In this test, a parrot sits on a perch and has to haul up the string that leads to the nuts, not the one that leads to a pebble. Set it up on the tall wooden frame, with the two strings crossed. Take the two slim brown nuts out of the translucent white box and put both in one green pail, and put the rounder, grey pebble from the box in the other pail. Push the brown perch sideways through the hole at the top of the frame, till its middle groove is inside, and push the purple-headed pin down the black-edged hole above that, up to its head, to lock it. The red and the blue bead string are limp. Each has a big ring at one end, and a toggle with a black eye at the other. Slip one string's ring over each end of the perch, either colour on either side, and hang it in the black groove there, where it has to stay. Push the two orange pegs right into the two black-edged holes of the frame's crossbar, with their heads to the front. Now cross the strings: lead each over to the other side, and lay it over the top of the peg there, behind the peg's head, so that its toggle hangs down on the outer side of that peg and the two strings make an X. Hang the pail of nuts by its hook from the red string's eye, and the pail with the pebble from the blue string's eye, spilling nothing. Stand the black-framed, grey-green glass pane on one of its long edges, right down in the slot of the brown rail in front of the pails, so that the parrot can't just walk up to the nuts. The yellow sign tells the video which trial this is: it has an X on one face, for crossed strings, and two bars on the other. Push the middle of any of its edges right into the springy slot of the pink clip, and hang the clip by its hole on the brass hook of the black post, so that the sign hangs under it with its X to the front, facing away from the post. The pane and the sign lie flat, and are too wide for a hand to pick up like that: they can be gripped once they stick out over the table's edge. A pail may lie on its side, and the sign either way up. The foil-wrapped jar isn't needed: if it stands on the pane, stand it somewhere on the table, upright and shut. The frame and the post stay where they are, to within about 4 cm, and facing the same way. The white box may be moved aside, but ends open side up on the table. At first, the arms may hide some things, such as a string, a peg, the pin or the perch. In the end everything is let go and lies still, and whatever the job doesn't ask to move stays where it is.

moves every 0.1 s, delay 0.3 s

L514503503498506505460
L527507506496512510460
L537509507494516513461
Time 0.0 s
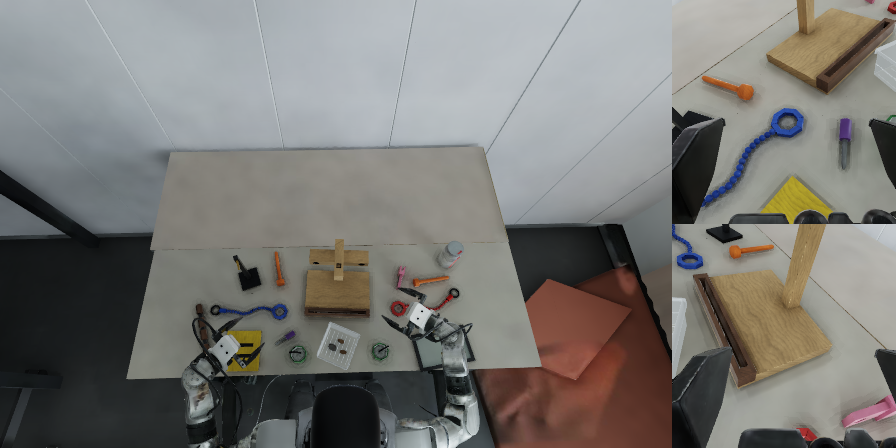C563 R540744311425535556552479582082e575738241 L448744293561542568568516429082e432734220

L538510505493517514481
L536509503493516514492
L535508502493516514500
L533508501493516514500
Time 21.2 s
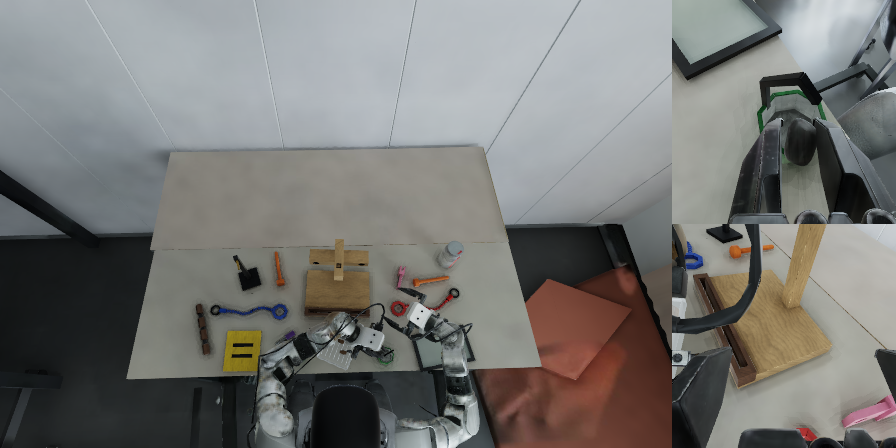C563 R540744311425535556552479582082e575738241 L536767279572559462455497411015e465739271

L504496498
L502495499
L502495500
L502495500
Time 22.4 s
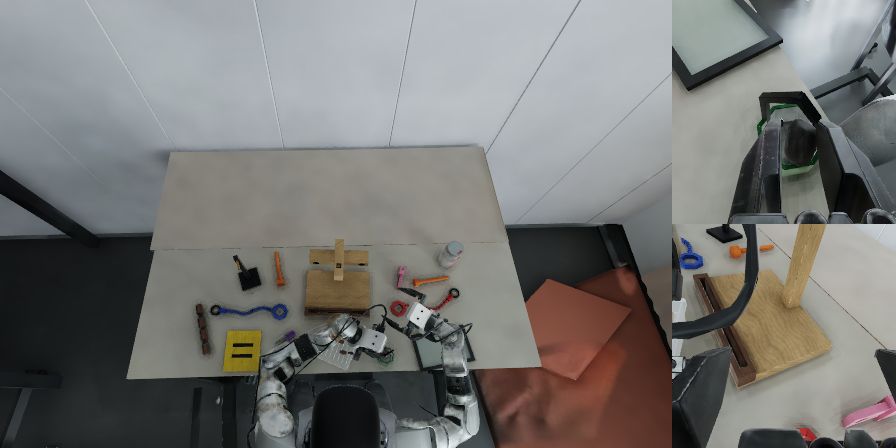C563 R540744311425535556552479582082e575738241 L537766278573558463456498410015e466739271

hold
R500500500500500500460 L500500500500500500514
R500500500500500500460 L500500500500500500507
R500500500500500500460
R500500500500500500474
R500500500500500500486
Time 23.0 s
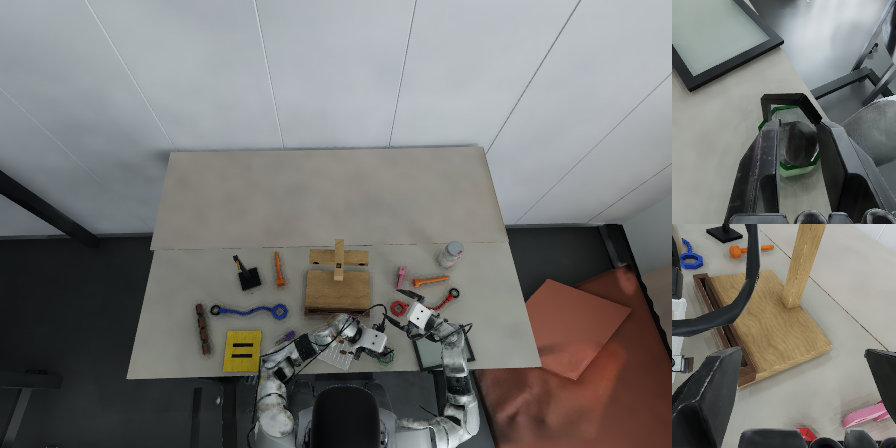C563 R540744311425535556552479582060e575738241 L537766278573557463456498410021e466739271

hold
hold
hold
hold
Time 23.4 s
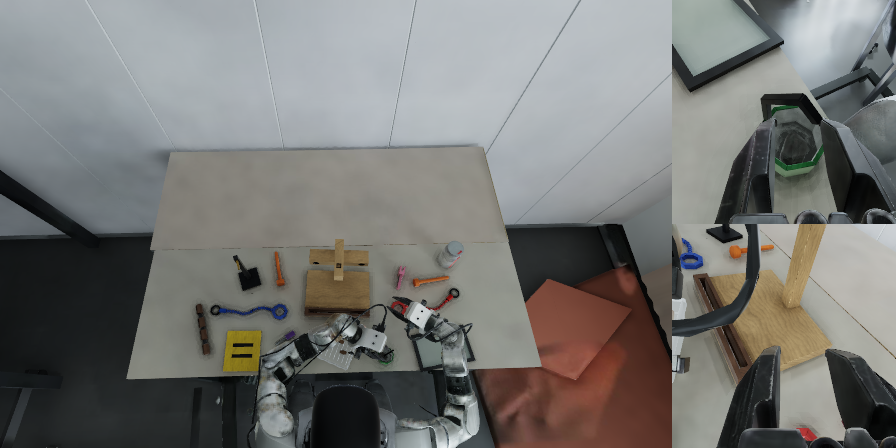C563 R540744311425535556552479582025e575738241 L537766278573557463456498410022e466739271

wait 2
L495496502
L490492504
R490505490495501498500 L485484506
R480510480490502496500 L483479508
R479511479490501496500 L487482506
R476514479488501493500 L480484505499495500500
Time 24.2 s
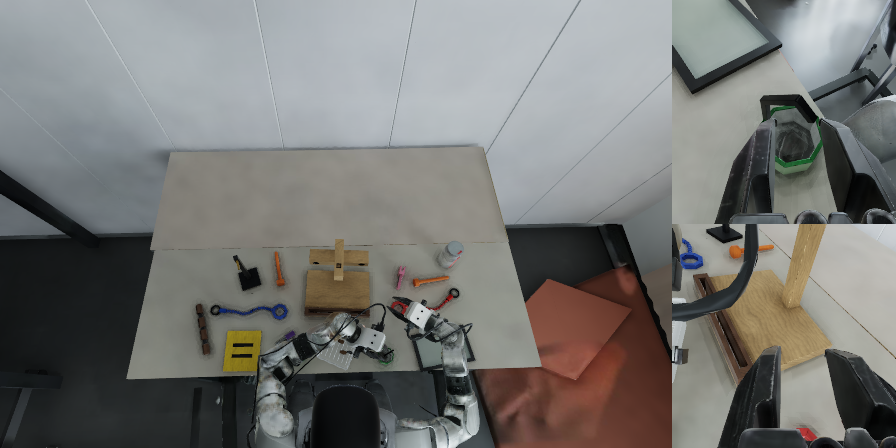C563 R540745311426536557553479582025e575738241 L536764278573557463455499411022e464738271

R475519479486500489500 L471485506499489500500
R480516483488500490500 L475488505499490500500
R481518482488500490500 L475490503500489500500
R480520481487500489500 L469493504500485500500
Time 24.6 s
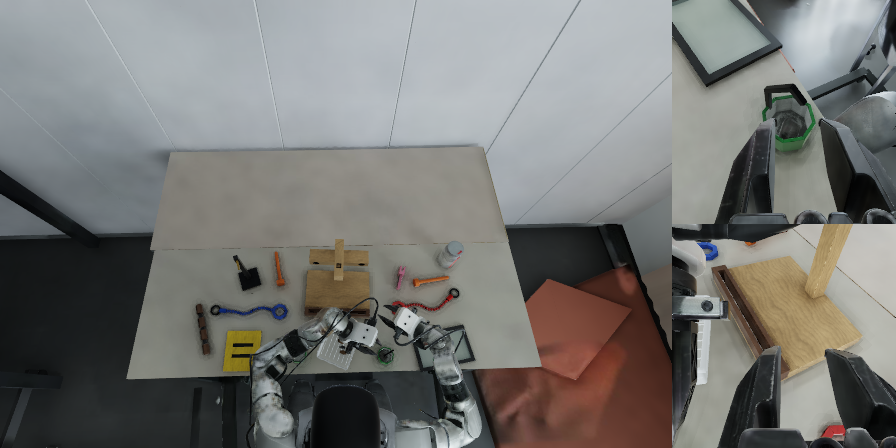C563 R532747305429546553553485583025e576737240 L530758281574557465458498409022e459736272

R480518482488499490500 L469495504500485500500
R481521480487500489500 L470492504500484499500
R480522479487500488500 L466492506500482499500
R484518481489500490500 L470495505500485500500
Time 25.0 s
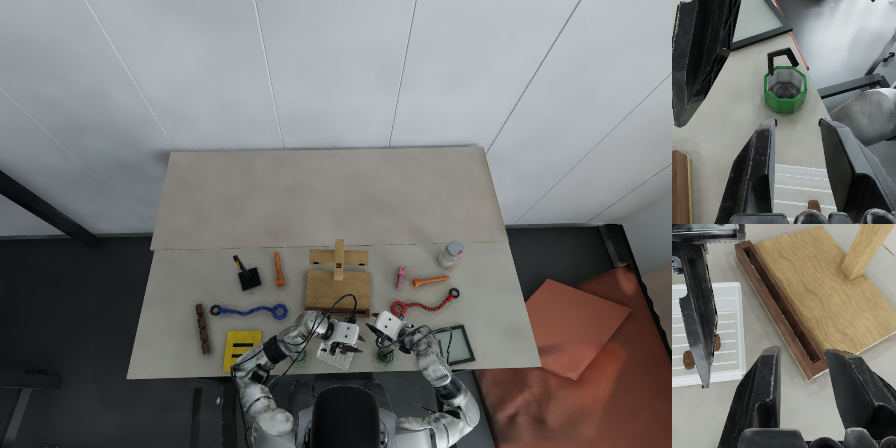C563 R525752300435560546551489585025e575736246 L519755283578558476473498404022e449735267

R487519482489500490500 L471493505501484500500
R488518483489500490500 L467493506501481500500
R489513487492499492500 L472496505500485501500
R492513485491499493500 L473495505501485500500
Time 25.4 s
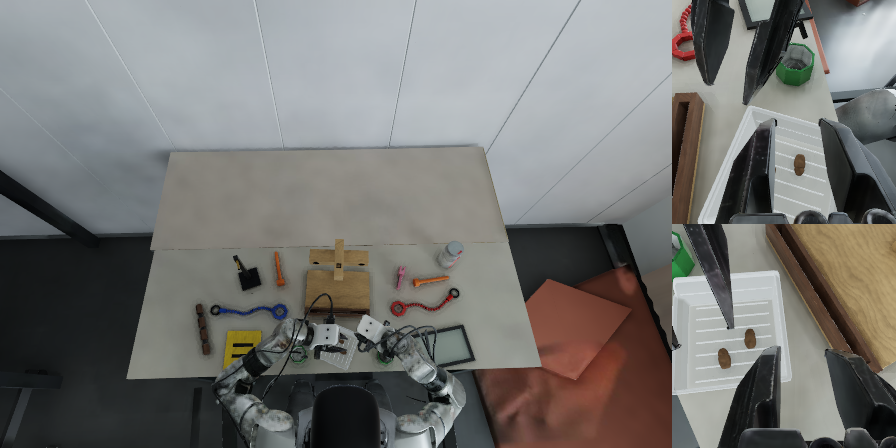C563 R517756294442572538549494587025e569737254 L509753284582557491491498400022e439734259

R491513486492500494500 L468496505501482500500
R488512485492499494500 L459498505500477500500
R487512484491499494500 L461494506502476500500e490497461
R492509488493499496500 L461493507503476500500e494499462
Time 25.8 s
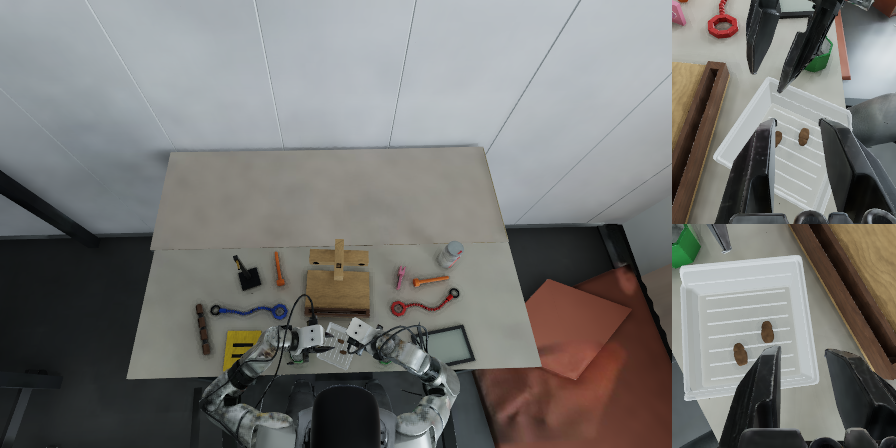C563 R514759291449580533549495587025e566736260 L499752285582557507510497401022e433733250

R496506492495499498500 L460495507502476501500
R500503497e508490502 L460497506502476501500
R500502498e510487502 L461499505501476501500
R498501497 L461501504501476501500
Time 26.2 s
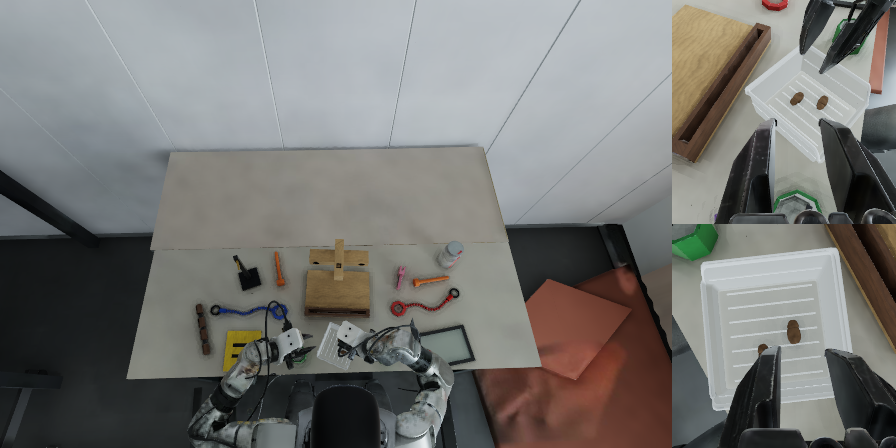C563 R510762288453584527549499587025e563734264 L486751286577557529537497407022e429732236

R494501495498498502500 L461502503500476502500
R498501498 L460504501499476502500
R502501501e509486502 L460505500499476502500
R502501502e510483502 L460507499499476501500
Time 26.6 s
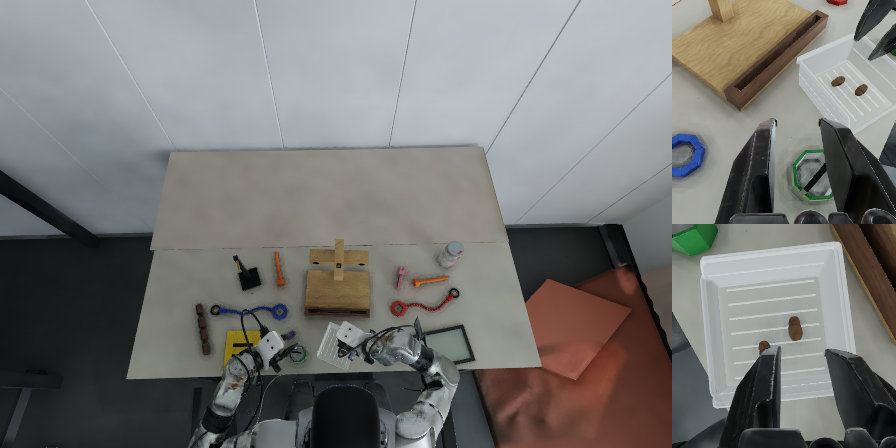C563 R510763287454585526548499588025e565731264 L474751288566556550561498421022e430733224

L460508498498476501500e508496477
R496500497 L459510498498476502500e507495479
L459510498498477501500
R502499501e506489501 L457511498499476501500
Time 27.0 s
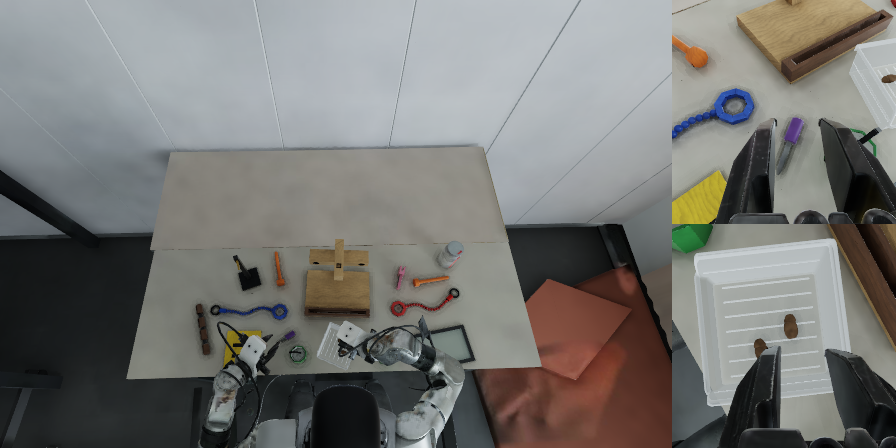C563 R511763287454585527548498588025e567728265 L461751288550555567581498442022e434734216

R501499502e506488502 L456513496498476501500
R500500500 L454515495497475501500
R498501498 L452516494497475501500
L451518493496476502500
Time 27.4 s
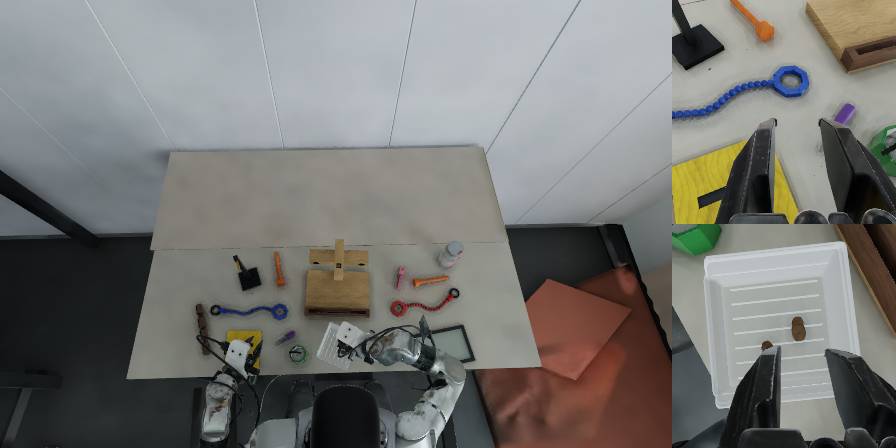C563 R511763287454585526548499588025e568727265 L448754289530555578594498465022e437734211

L451518492496477502500
L464514493496484502500
L464514492496484501500
L463514493496484502500
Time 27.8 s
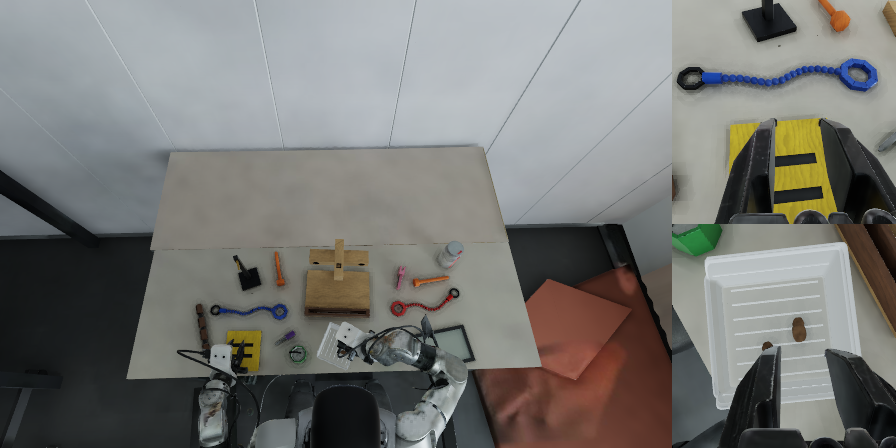C563 R510763287454585526548500588025e568726265 L434757289508555583600497492022e440737209

Re502494501 L462515492496483501500
Re503494501 L467514492496486502500
L472512491496489502500
L476510492497491502500
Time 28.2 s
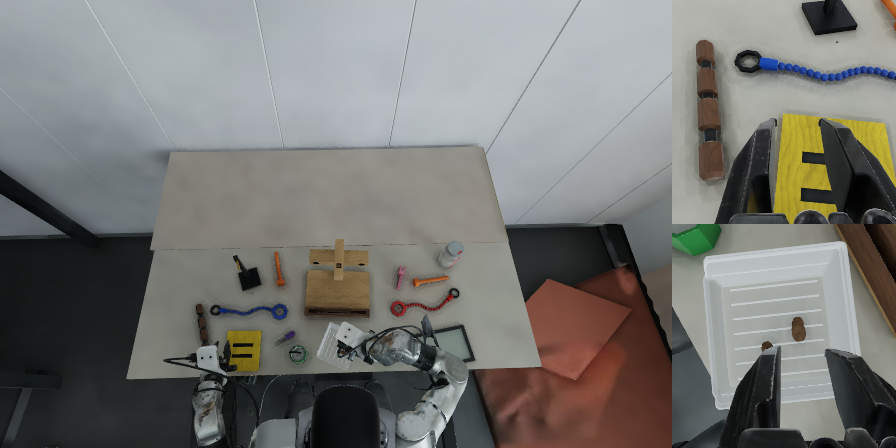C563 R510763287454585526548499588025e568726265 L423760289493555583599496511022e441739210

L480509493497493502500
L483508493497494502500
L485507493497494502500
L486506493497495502500
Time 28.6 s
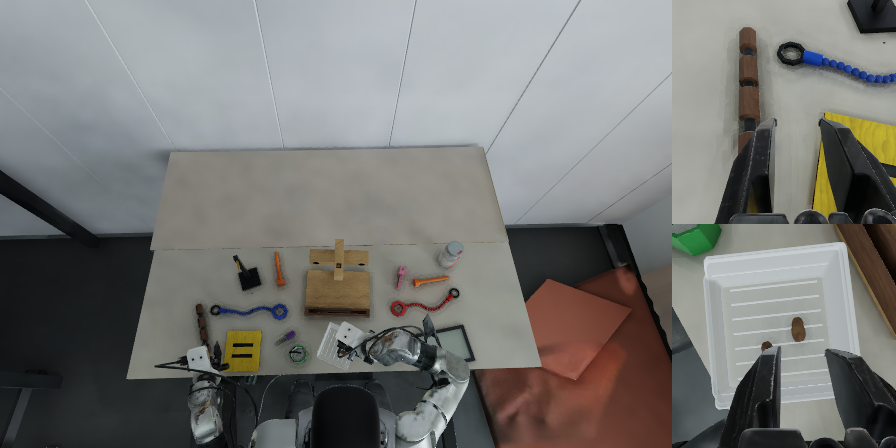C563 R510763287454585526548499588025e569724266 L416763288484556581597496522022e442741212

L486506494497495501500
L486506493497495502500
L488505494497496502500
L491504494497498502500
